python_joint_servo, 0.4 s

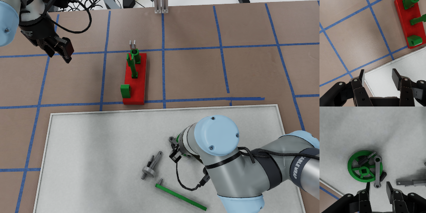R joints 113 -86 134 -154 -88 -202, 362 -54 81, 20 16 -97, -71 70 -3, 35. L joints -84 -104 -90 -76 91 30, 599 304 237, 0 0 -100, -42 -91 0, 57. Camera 176 -4 792, 41 2 -91, -2 -100 -4
right.servo_j([1.981, -1.496, 2.342, -2.683, -1.527, -3.521])
right.gripper.move(0.035)
left.servo_j([-1.472, -1.808, -1.564, -1.318, 1.581, 0.523])
left.gripper.move(0.057)

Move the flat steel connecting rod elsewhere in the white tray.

right.servo_j([1.980, -1.499, 2.347, -2.684, -1.527, -3.525])
